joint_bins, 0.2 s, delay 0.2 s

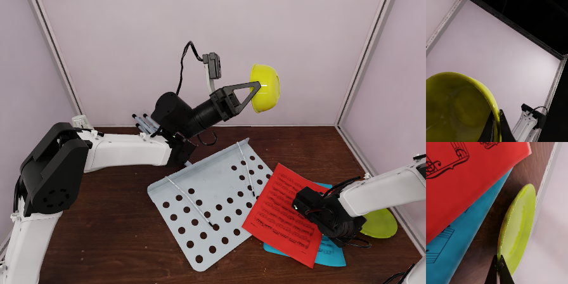R joints 36 93 33 -35 49 7, 231 -395 28, 39 -66 -65, 34 -55 76, 3. L joints -48 124 95 67 31 -52, 327 -92 414, 7 -85 53, -88 20 44, 6. Camera -163 0 661, 77 0 -63, 0 -100 0

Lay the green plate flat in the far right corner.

117 128 156 111 129 117 0 128 128 128 128 128 128 0
